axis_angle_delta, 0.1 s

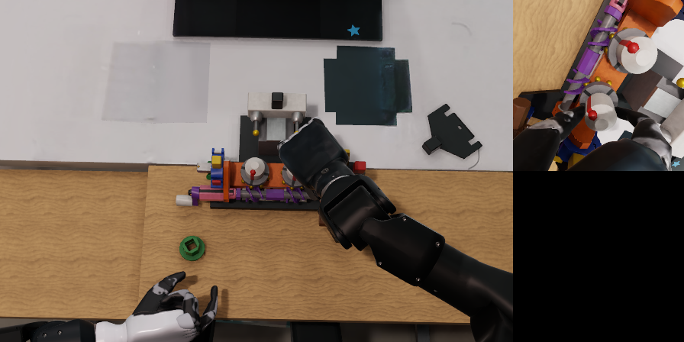R 505 -36 91, 14 5 -99, 83 54 14, 29, tips 10 91 163, 11 143 178, -5 100 117, -19 108 113, -38 117 111. L 319 101 73, 91 -26 -31, -31 -94 -11, 41, tips 10 99 159, 11 162 162, 26 112 111, 34 109 111, 57 108 108. Camera 119 -9 1117, 35 3 -94, 10 -100 0

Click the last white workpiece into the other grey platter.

right position: -0.4 -0.3 -1.2; rotation: -0.59 0.74 -0.32 1.4; gripper: 1.2; thumb: 0.0 0.0 0.0; index: 0.0 0.1 0.0; middle: 0.0 0.0 0.0
left rotation: 0.93 -0.22 -0.28 0.1; gripper: 4.7; thumb: 0.0 0.1 0.0; index: 0.0 -0.1 0.0; middle: 0.0 0.0 0.0
